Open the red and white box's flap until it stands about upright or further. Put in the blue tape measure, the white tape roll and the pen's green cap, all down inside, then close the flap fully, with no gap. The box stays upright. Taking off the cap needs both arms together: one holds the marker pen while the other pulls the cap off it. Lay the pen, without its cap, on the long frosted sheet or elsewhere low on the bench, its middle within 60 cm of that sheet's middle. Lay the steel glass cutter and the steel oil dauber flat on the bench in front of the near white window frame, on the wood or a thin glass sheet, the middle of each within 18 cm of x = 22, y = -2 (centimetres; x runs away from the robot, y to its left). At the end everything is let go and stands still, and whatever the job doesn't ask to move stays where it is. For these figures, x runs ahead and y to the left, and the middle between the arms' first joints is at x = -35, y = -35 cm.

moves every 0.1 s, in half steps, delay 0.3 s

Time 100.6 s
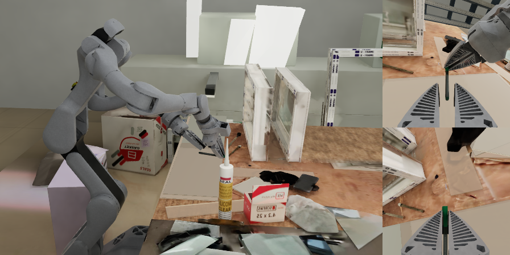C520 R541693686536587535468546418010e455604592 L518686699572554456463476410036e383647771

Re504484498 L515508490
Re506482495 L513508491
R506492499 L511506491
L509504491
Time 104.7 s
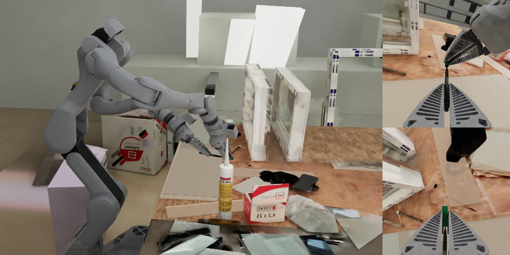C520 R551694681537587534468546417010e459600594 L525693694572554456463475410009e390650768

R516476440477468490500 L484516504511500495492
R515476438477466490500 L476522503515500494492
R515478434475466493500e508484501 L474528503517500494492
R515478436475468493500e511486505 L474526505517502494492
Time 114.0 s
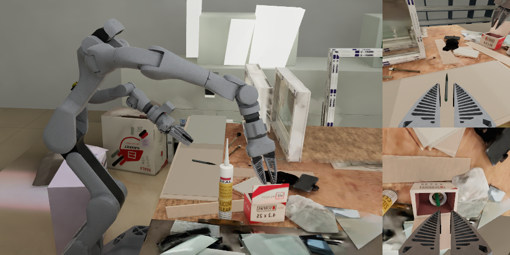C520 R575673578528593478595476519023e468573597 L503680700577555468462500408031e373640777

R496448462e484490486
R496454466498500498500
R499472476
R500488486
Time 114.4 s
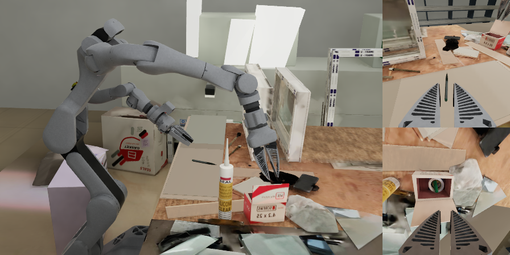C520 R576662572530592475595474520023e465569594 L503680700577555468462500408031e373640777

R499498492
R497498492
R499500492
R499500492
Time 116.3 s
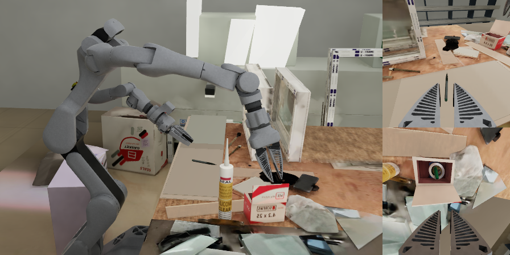C520 R576659561531591474594474520023e465571595 L503680700577555468462500408031e373640777

R488510560
R493498565
R495504561
R494520557e495504494
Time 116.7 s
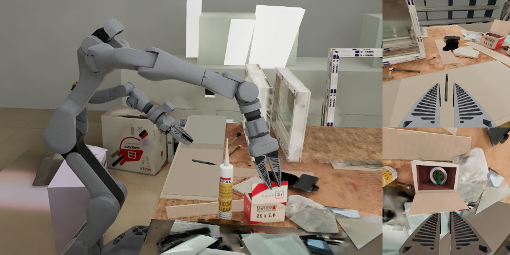C520 R576667565530592474595474520023e466574595 L503680700577555468462500408031e373640777

R494530555e498514498
R492528533
R492528523
R498528522
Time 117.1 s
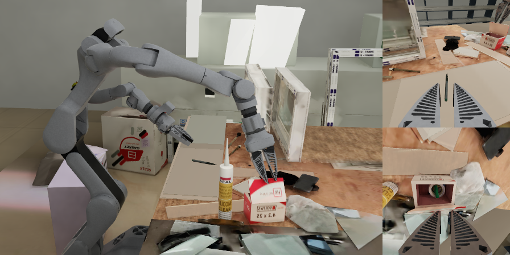C520 R575669577531591474594474520023e464572593 L503680700577555468462500408031e373640777

R499532526
R500524520
R500520516
R502518514
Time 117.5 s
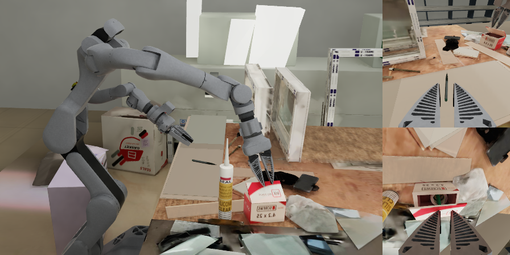C520 R574675582531592474594474520023e464574594 L503680700577555468462500408031e373640777

R501518512
R501516510
R501512508
R501510510
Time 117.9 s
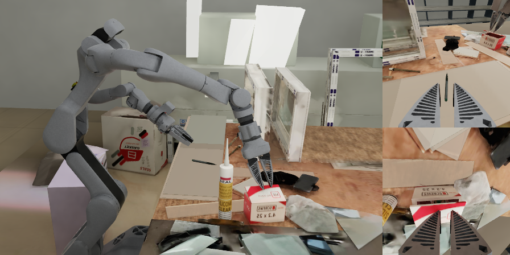C520 R573679584531591474594474521023e465576594 L503680700577555468462500408031e373640777

R501510510
R501510510
R501510510
R501506508
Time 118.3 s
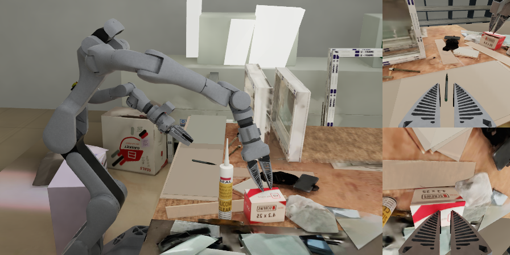C520 R573681584531591474594474521023e465577595 L503680700577555468462500408031e373640777

R501502506
R501500506
R501500506
R501500506
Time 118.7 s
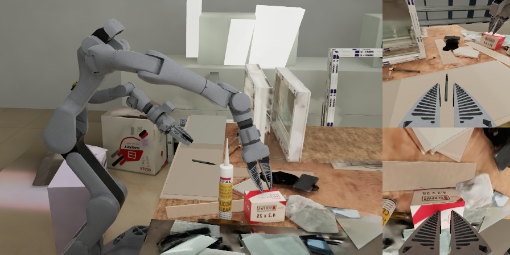C520 R573683585531591474594474521023e466578595 L503680700577555468462500408031e373640777

R502500504
R502498504
R500500502
hold
hold
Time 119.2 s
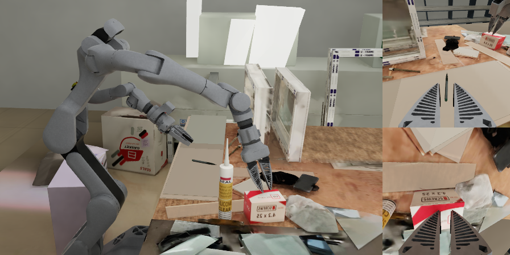C520 R573683585531592474594474520023e466578595 L503680700577555468462500408031e373640777

hold
hold
R500502500
R500504500
R500506500
R500506500
R500500500
hold
R498498500
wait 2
R498478500
R496460502
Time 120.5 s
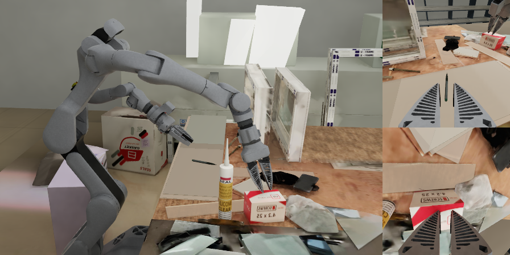C520 R574683586531592474594474520024e466578595 L503680700577555468462500408031e373640777

R493448511
R490448517
R485450524
R481452528
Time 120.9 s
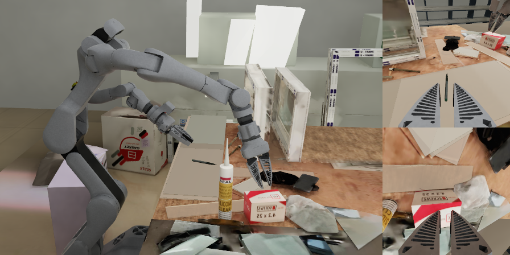C520 R573678587531592475594474520024e465575594 L503680700577555468462500408031e373640777

R481458528
R483462526
R489478513
R496492502
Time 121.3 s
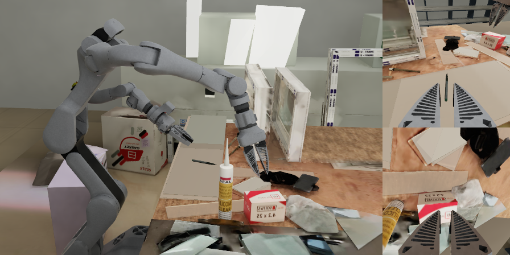C520 R570669593531592475594474520024e463569593 L503680700577555468462500408031e373640777

R496502496
R496502496
R496502496
R496502496
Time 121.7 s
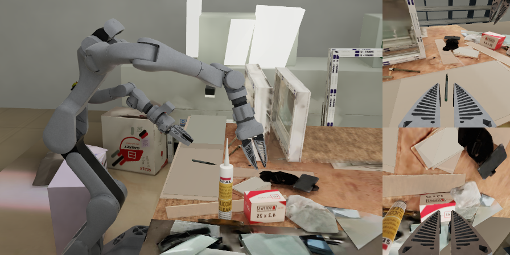C520 R569665596531592475594473520024e463567592 L503680700577555468462500408031e373640777

R498502496
hold
hold
hold
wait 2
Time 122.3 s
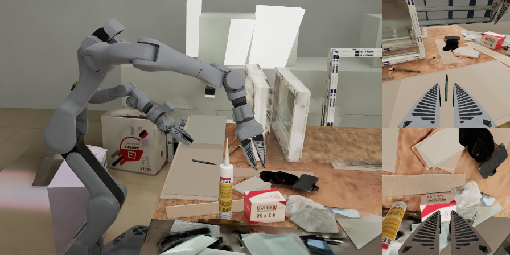C520 R568665596531592474594474520024e462567592 L503680700577555468462500408031e373640777

hold
hold
hold
hold
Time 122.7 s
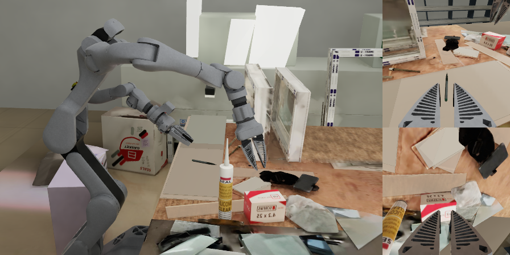C520 R568665596531592474594474520024e462567592 L503680700577555468462500408031e373640777

hold
hold
hold
hold
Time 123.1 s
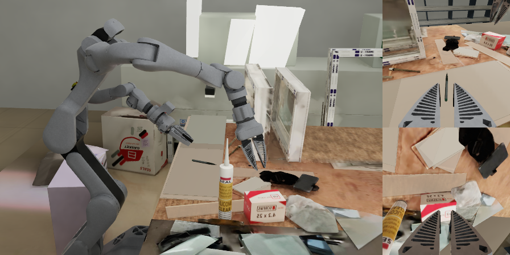C520 R568665595531592474594474520024e462567592 L503680700577555468462500408031e373640777

done
